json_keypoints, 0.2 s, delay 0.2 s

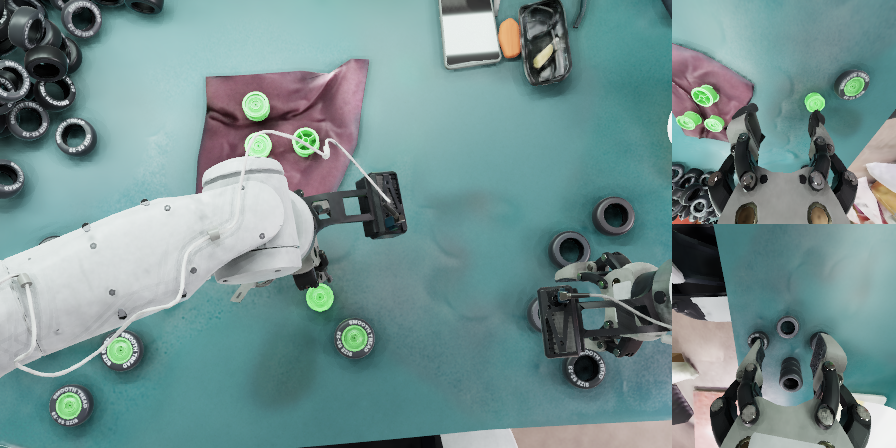R 238 -256 111, 0 40 -92, 100 0 0, 66. L 341 32 78, 2 -22 -98, -99 -10 0, 66. Camera 225 17 960, 16 -1 -99, -9 -100 0
{"right": {"points": [237.9, -303.9, 220.7, 194.7, -255.6, 111.0, 280.7, -255.8, 110.7]}, "left": {"points": [337.9, 57.4, 194.7, 297.9, 27.0, 77.6, 383.2, 36.0, 77.6]}}

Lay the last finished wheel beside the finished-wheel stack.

{"right": {"points": [237.8, -303.9, 220.7, 194.9, -255.6, 110.9, 280.4, -255.8, 110.7]}, "left": {"points": [240.6, 1.2, 195.2, 197.4, 7.2, 75.2, 282.5, -11.7, 75.3]}}
